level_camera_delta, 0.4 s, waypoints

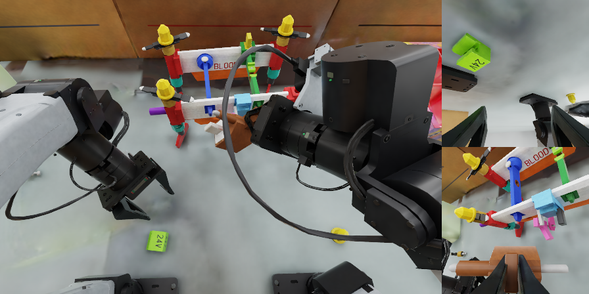R 54 301 198, -48 59 65, 79 61 3, 10. L -127 432 89, 45 84 -31, 67 -8 74, 61. Camera 553, 0 90 43, 100 0 0

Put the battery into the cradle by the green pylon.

R494468600511499451490 L489497492507522507501
